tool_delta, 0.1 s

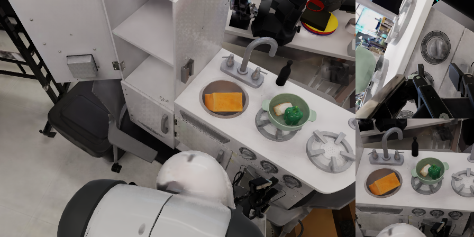R 281 838 268, 80 19 57, 14 86 -48, 40. Camera 1064, 0 86 51, 100 0 0

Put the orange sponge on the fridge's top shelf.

R492458462488491491510
